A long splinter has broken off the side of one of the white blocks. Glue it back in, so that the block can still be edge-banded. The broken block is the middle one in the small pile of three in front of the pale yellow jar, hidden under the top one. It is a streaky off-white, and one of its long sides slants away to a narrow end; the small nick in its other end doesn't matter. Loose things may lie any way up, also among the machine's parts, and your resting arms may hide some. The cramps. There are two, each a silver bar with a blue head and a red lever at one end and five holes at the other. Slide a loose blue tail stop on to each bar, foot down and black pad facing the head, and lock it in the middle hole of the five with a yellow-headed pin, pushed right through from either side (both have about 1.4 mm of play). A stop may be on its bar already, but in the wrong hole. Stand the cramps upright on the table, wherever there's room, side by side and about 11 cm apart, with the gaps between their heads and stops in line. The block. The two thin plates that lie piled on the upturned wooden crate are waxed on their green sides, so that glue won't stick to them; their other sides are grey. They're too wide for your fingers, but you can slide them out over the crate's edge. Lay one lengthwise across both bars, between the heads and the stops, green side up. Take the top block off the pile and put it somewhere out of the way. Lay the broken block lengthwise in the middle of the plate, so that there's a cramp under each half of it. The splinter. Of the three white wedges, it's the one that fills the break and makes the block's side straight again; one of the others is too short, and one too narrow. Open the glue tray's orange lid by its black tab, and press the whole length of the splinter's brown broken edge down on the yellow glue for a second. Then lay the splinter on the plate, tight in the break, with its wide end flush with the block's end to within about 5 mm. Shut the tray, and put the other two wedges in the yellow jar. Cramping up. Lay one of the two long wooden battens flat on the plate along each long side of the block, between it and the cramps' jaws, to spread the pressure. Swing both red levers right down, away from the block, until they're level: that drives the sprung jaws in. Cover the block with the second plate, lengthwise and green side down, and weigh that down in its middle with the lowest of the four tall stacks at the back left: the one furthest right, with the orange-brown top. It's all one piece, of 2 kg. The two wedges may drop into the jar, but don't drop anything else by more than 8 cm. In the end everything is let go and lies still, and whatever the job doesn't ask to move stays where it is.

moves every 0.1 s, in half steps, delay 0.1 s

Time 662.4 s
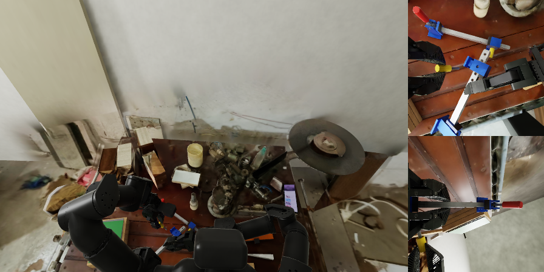C547 R449788328408539496462415538012e590730332 L447773348510599490459495409014e420638309

L560492499515554506490e520492503
L546494498511540504490e515494501
L528496500507522503490e510496502
L513498500504508501490e506498500
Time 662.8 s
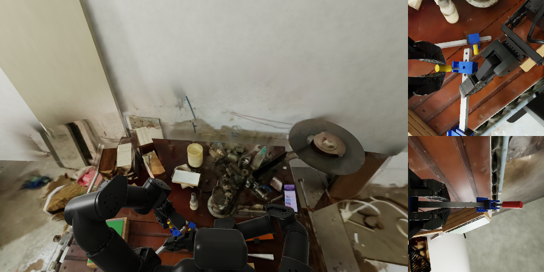C547 R449788328408539496462415538012e590730332 L457772347504600497431500428014e423637310

hold
hold
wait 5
L503502499501502498490
L503506497
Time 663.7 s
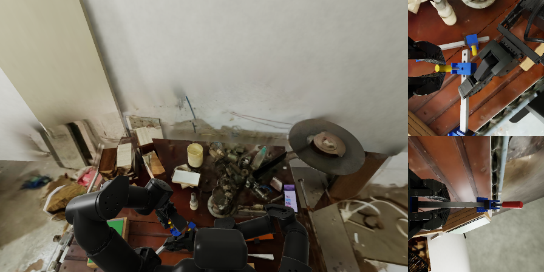C547 R449788328408539496462415538012e590730332 L458772348503600498429501429014e424636311

L503508493501504498490
L503510493
L503510493
L502510494499502497490
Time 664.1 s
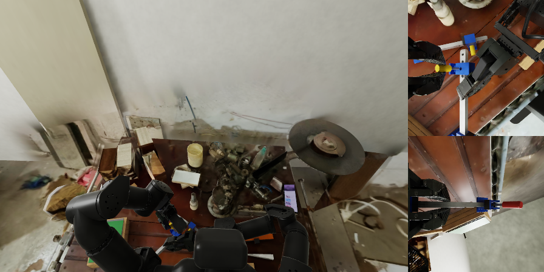C547 R449788328408539496462415538012e590730332 L459773347504600499428502431014e424637311

L504510495
L502508494
L502508494
L504508495
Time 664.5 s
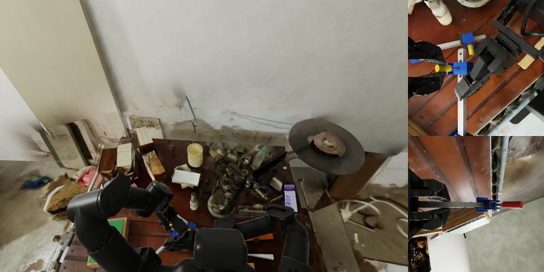C547 R449788328408539496462415538012e590730332 L460775346505600499427503431014e424638313

L505510493
L502508494
L502508494
L504508495
